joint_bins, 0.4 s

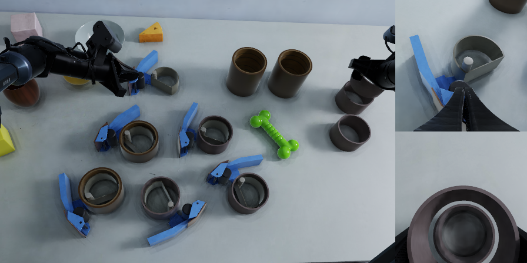R joints -22 115 -86 2 34 -1, 474 -483 113, 51 -18 -84, -36 -93 -2, 81. L joints -7 132 -91 -66 50 96, 496 101 66, 32 -73 -60, -86 -48 14, 2. Camera 8 5 704, 46 -8 -88, -2 -100 9

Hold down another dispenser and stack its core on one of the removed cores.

130 129 134 126 120 131 180 128 128 128 128 128 128 4
